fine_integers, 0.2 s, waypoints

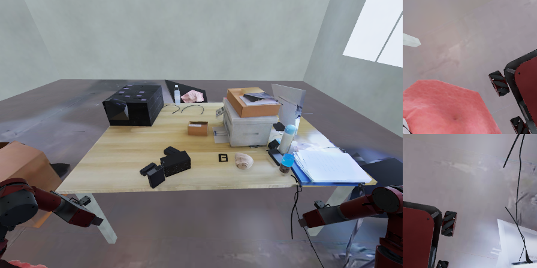R 421 -418 139, 34 6 -94, 18 -98 0, 92. L 431 431 139, 30 -15 -94, -43 -90 1, 92. Base. Head 0 34. Camera 86 0 748, 83 1 -55, 1 -100 0
42148,-41798,13897,-30506,-2717,-5392,9169,43135,43066,13886,29460,-6563,5099,9162,0,0,0,0,5883

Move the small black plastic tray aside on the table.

42107,-41784,13846,-30510,-2726,-5373,9155,43166,43066,13813,29474,-6566,5095,9167,2899,530,40,0,5881
